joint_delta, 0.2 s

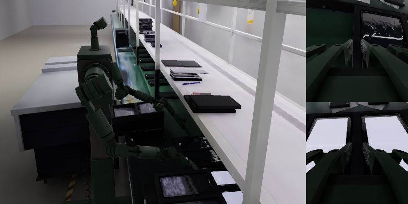R joints 116 -85 51 49 -14 -32 -128, 623 -377 46, 71 1 -71, -2 -100 -3, 30. L joints -110 -96 119 -54 12 40 -41, 660 282 47, 59 -10 -80, 1 -99 13, 21. Camera 78 -1768 1087, 13 93 -34, 99 -14 0

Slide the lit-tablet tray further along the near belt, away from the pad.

R496496504491480512513513 L500500500500500500500479
